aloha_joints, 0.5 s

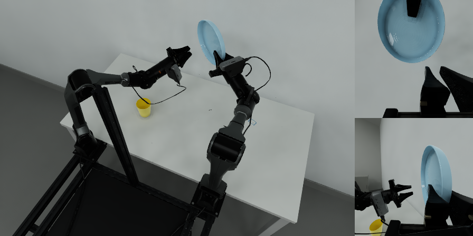R joints -2 86 -63 -63 -60 55, 393 -152 432, 64 74 23, 74 -67 8, 17. L joints -36 99 -65 0 -45 89, 422 -13 369, 78 -56 28, 23 -15 -96, 28. Camera -368 -322 1069, 53 24 -81, 41 -91 0
[-0.630, 1.727, -1.134, -0.005, -0.787, 1.554, 0.28, -0.033, 1.496, -1.103, -1.104, -1.052, 0.953, 0.17]

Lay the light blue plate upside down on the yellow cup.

[-0.506, 1.588, -1.053, 0.005, -0.683, 1.553, 0.28, 0.116, 1.565, -1.056, -0.948, -1.050, 0.586, 0.00]
